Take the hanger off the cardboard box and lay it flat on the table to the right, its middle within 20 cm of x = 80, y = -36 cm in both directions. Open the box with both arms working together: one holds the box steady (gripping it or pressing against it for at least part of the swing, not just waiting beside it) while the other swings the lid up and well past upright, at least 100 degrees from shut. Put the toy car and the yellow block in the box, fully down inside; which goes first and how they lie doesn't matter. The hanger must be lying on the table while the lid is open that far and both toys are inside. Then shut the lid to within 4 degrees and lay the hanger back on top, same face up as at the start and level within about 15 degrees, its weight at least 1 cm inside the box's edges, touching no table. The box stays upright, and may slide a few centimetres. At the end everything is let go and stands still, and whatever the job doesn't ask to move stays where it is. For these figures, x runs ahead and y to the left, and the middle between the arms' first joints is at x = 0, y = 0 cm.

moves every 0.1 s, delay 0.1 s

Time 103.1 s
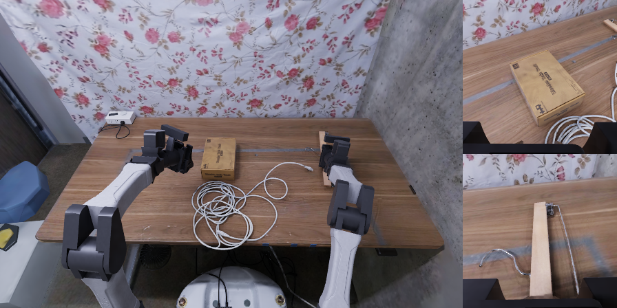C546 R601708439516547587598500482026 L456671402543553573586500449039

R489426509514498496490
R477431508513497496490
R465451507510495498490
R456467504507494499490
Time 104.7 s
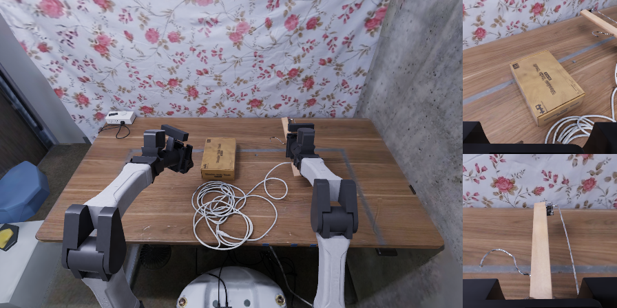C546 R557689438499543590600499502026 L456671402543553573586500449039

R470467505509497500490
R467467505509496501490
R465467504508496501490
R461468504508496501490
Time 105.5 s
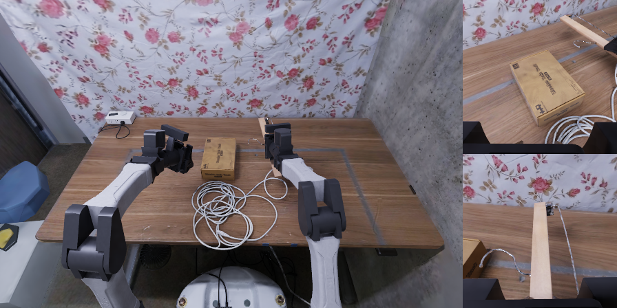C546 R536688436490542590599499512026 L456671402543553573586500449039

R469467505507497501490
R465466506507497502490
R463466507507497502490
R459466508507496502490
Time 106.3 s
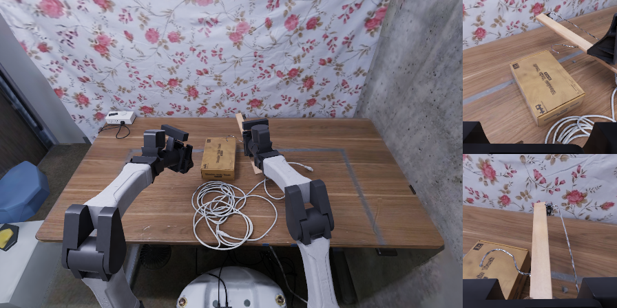C546 R512680435480539590598500522026 L456671402543553573586500449039

R467494506501497501490
R464500505501496501490
R463507503499496501490
R459509505498496500490
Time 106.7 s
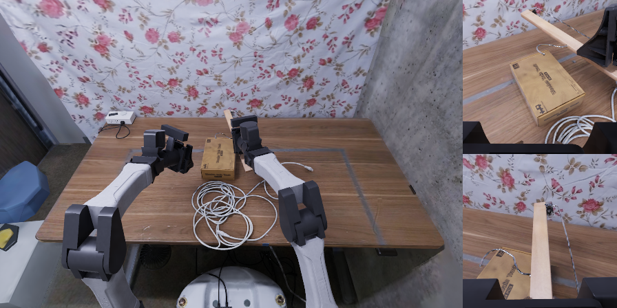C546 R501676434475537589596500527026 L456671402543553573586500449039

R468508505499497500490
R465510503498497500490
R463513502498496500490
R465514505498497500490
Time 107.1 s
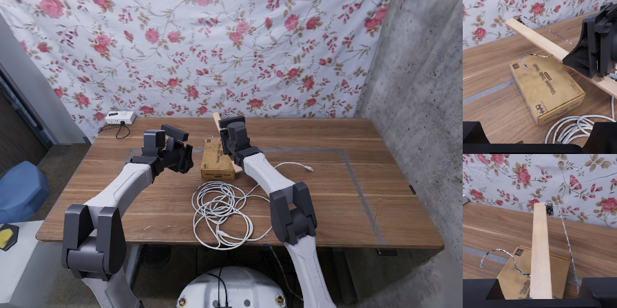C546 R489677434471539587595500532026 L456671402543553573586500449039

R474524503497498499490
R483530502495499499490
R492532503495500499490
R496526506497501499490
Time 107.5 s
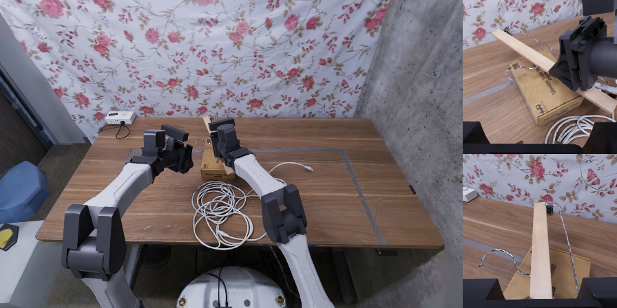C546 R482682433468542585594501535026 L456671402543553573586500449039

R498521506
R498514507500501500490
R498511508
R498514508500501500490
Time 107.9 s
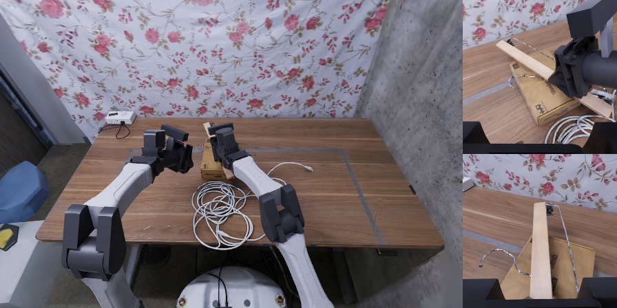C546 R482687432469546583594500534026 L456671402543553573586500449039

R498516508
R498517508499500500490
R499516507
R498511507
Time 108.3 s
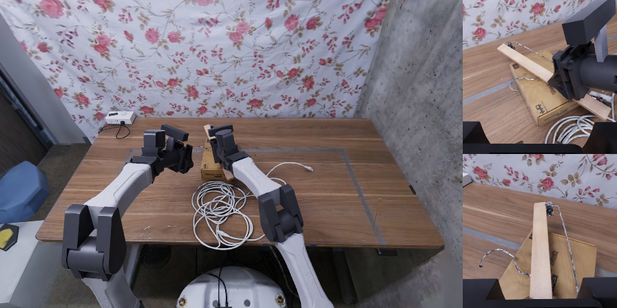C546 R482691433470548583594500534026 L456671402543553573586500449039

R497507506
R496506506
R497506507
R497506507
R497506507
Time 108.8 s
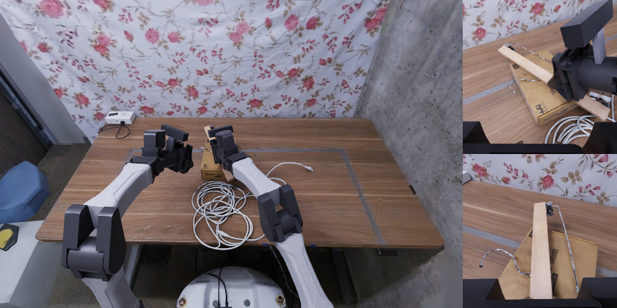C546 R482692433470548583594500534026 L456671402543553573586500449039

R497505505
R497503504
R498498503
R498495503
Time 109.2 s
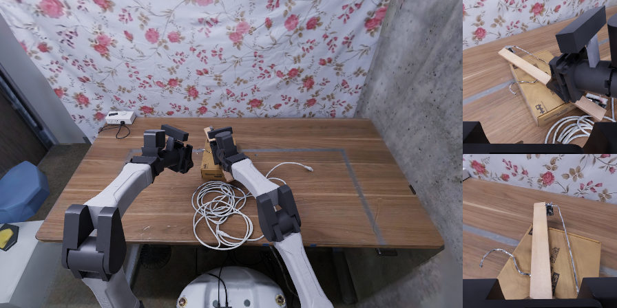C546 R481694434470548582594500534026 L456671402543553573586500449039

R498496502
R498496501
R498497501
R498498501
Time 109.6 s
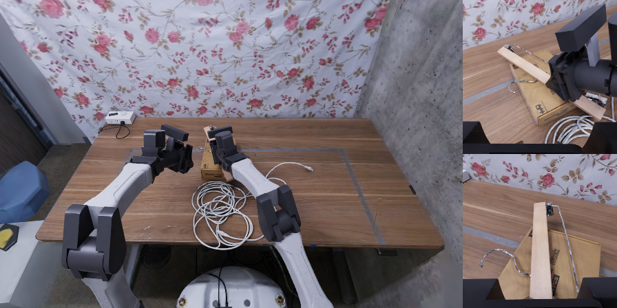C546 R481693434470547583594500534026 L456671402543553573586500449039

hold
hold
hold
hold
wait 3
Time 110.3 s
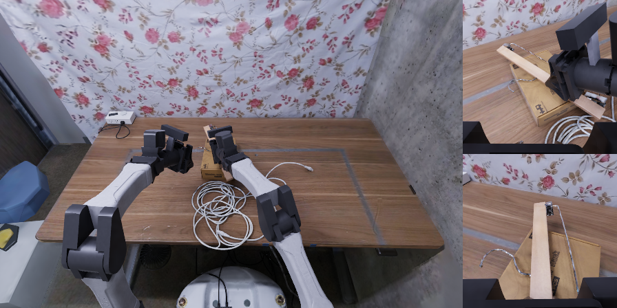C546 R481693434470547583594500534026 L456671402543553573586500449039

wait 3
R500501499500500500521
R500501499500500500521
R501501499500500500520
R502504497
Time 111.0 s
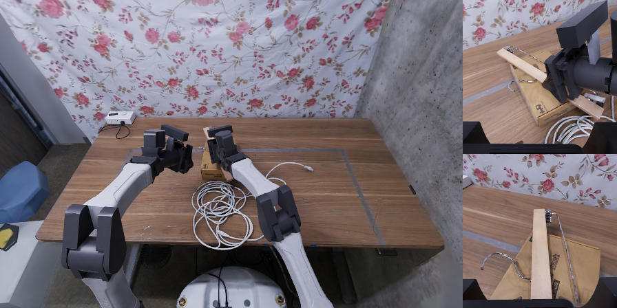C546 R480692435469545584594500534047 L456671402543553573586500449039

R503507496497500498500
R502508495496500498500
R502508495496500498500
R502507495497500498500
R503493495499500499500
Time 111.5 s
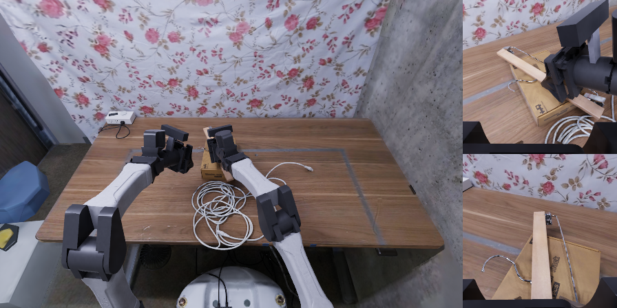C546 R480691435469544584594500534046 L456671402543553573586500449039

R503479496501500501500
R503466496504500502500
R502452496506500503500
R502439494508500503500
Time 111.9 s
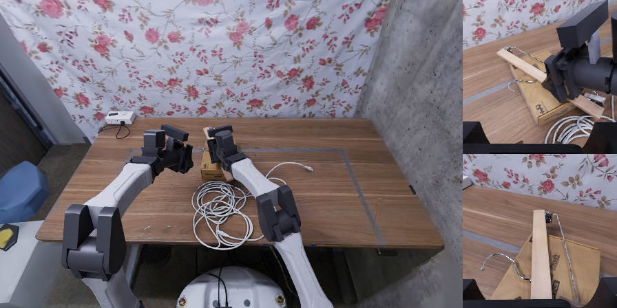C546 R481691435469545584594500534046 L456671402543553573586500449039

R503428493510500504500
R512427484509500504500
R520432475507500503500
R523443470506500503500
